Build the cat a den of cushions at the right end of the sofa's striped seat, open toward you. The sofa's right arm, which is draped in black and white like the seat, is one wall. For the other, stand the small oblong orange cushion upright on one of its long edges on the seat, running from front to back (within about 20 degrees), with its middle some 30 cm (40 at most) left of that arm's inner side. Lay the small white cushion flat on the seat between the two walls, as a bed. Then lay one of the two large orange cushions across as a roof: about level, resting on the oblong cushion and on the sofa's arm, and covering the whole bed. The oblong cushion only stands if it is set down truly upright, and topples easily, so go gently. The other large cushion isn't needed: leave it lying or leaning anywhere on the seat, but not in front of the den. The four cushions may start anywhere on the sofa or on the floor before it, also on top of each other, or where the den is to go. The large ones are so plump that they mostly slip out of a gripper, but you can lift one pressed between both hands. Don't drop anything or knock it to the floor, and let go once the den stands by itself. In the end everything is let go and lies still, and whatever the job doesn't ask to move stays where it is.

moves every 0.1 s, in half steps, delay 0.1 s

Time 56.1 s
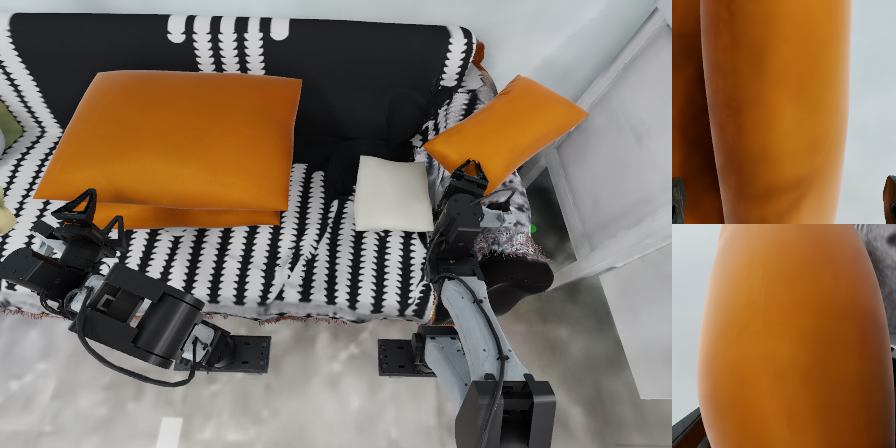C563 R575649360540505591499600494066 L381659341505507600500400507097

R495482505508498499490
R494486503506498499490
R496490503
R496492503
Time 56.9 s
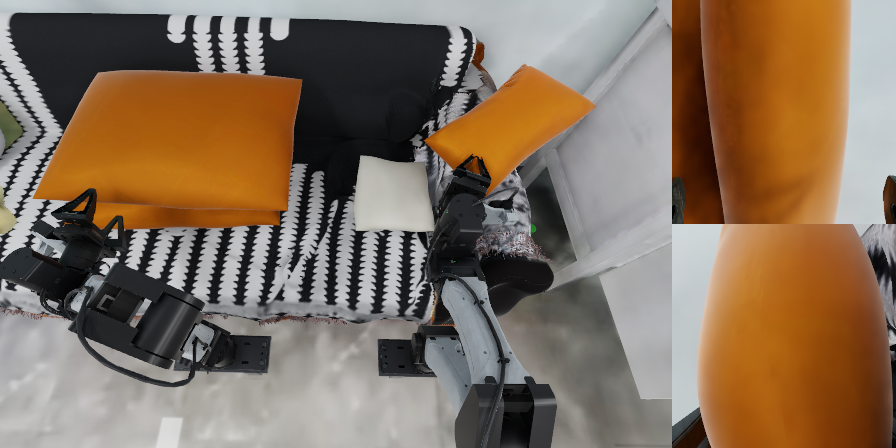C563 R575646360540502592500600498066 L381659341505507600500400507097

R498504502
R500506502
R500506502
R500504502
R498504502
hold
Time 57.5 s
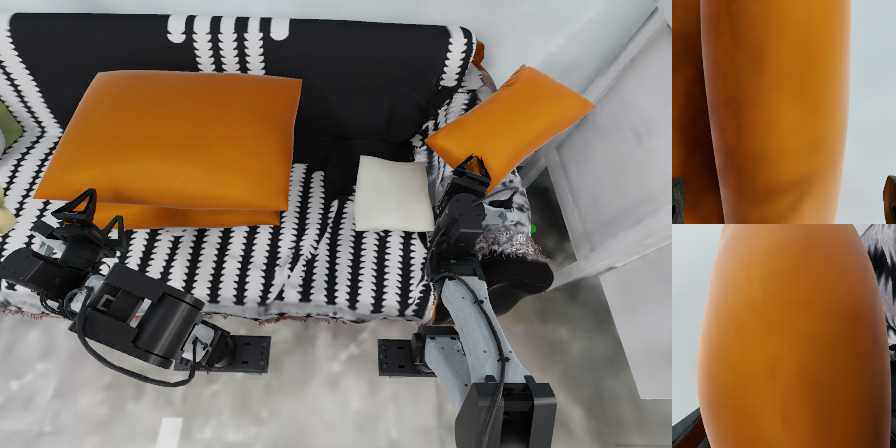C563 R575646360540502592500600498066 L381659341505507600500400507097

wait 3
R473490496503492493490
R444480492508482485490
R418482490509474480490
R409488485511472478490
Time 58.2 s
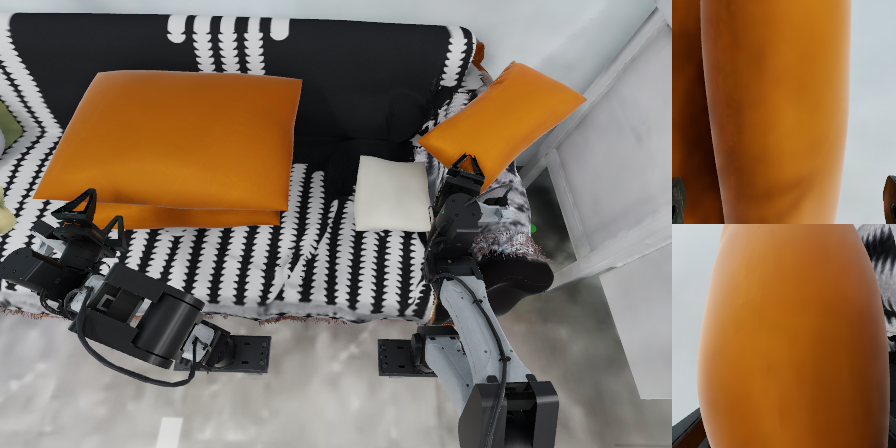C563 R568644361532499595505600499065 L381659341505507600500400507097

R420504481507476479490
R427532482501476480490
R429548482497478480490
R422554481497476480490
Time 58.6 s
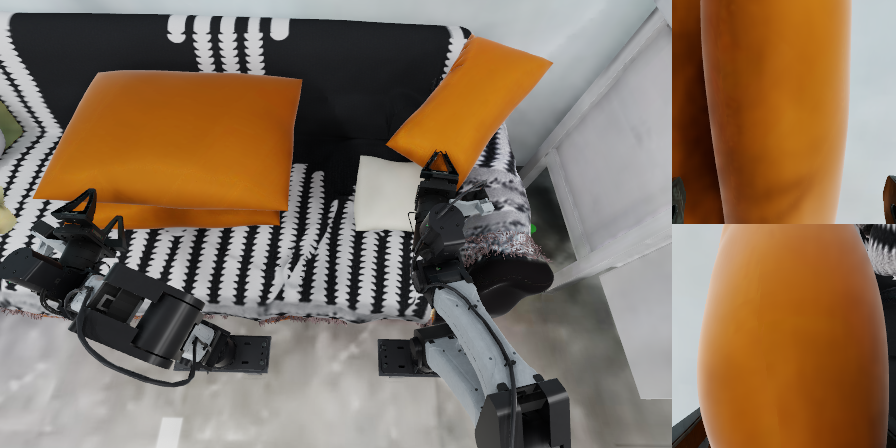C563 R554643360517492598514599505065 L381659341505507600500400507097

R445544484498484484490
R449546481496484484490
R446554480495484482490
R429566474493478481490
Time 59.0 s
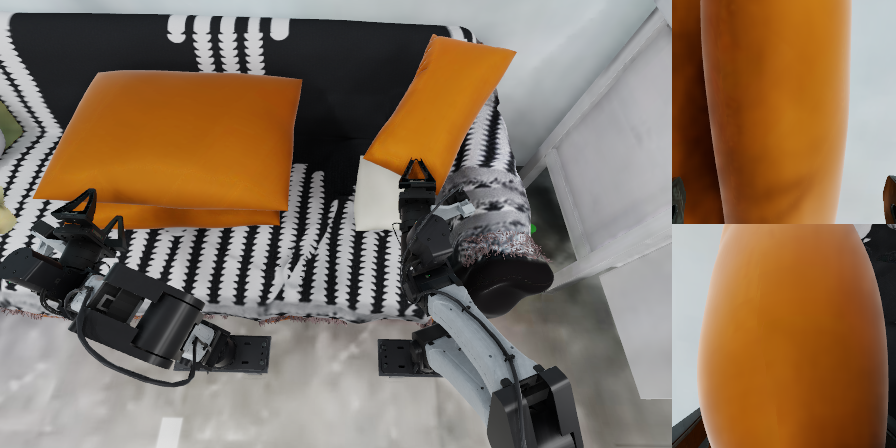C563 R543645358504490599520598508065 L381659341505507600500400507097

R449560481492484485490
R454562476492484485490
R451560471493482483490
R438568467491476481490
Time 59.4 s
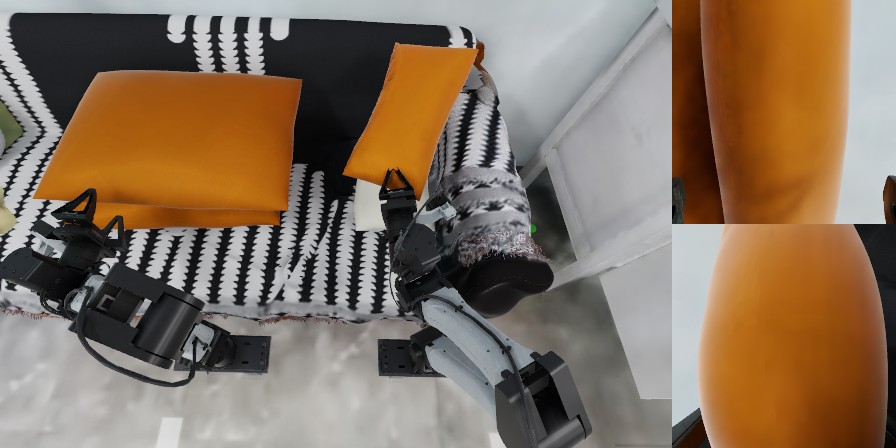C563 R533650356492492599526596510065 L381659341505507600500400507097

R434578465487474478490
R436582465484474476490
R444578466485474478490
R447588467482474476490
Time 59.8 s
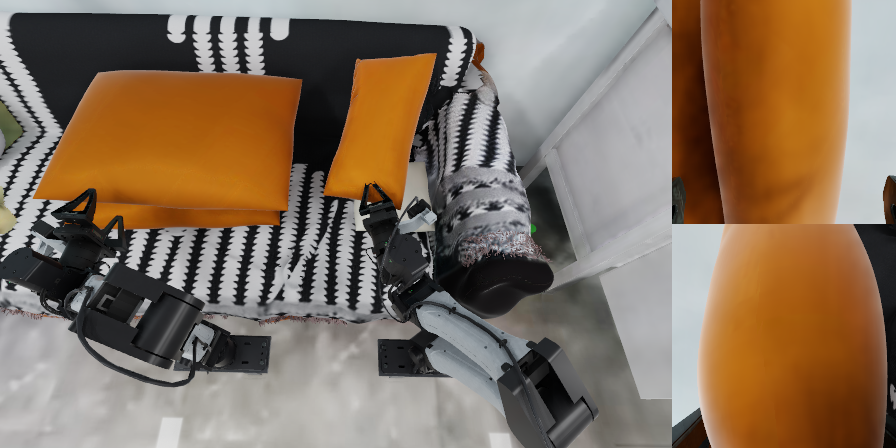C563 R521657351478497597533594510065 L381659341505507600500400507097

R451600467478474473490
R457600470478476473490
R462608473477476469490
R467620479476478463490
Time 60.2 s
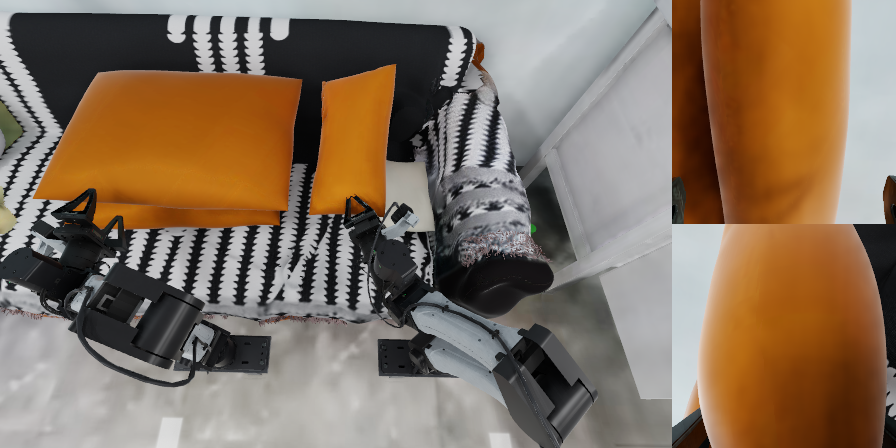C563 R514665349466505594540591509065 L381659341505507600500400507097

R475612479477484465490
R483598480482488460490
R489580481489492455490
R494574487490498447490
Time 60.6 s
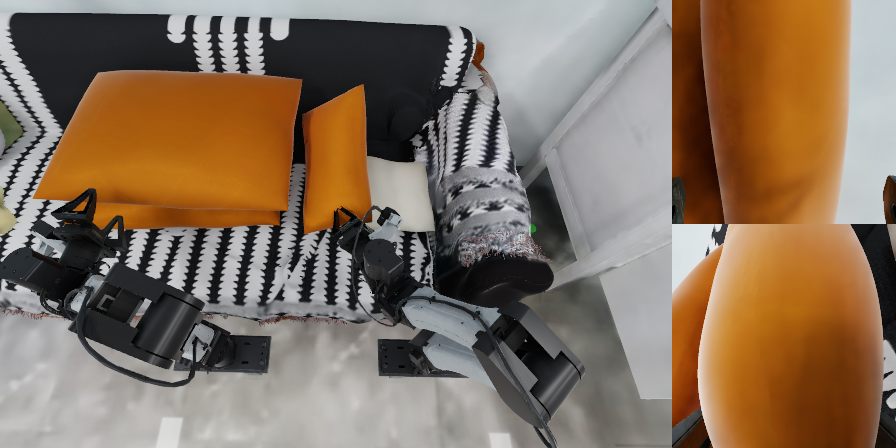C563 R508676348461519590555583506064 L381659341505507600500400507097

R496568488494502442490
R501552494497506440490
R504540499499510439490
R508534501499512437490
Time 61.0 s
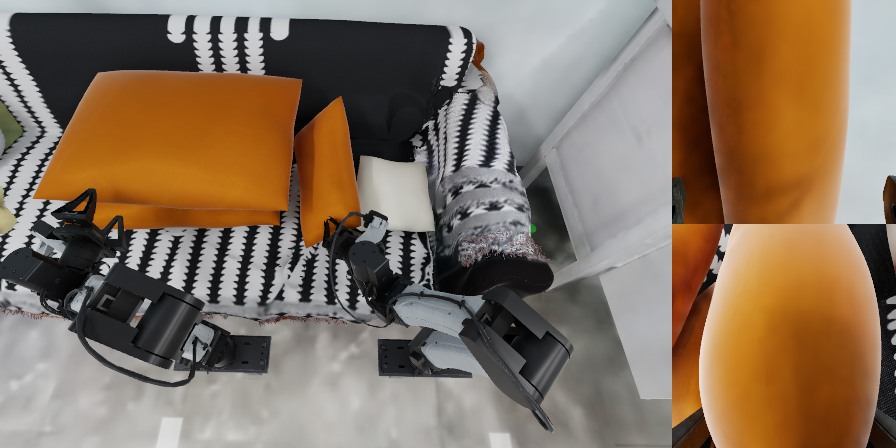C563 R504682347463528589573568509062 L381659341505507600500400507097

R512536498498514434460
R518542495496514430460
R521546493495516426460
R527552492493516424490
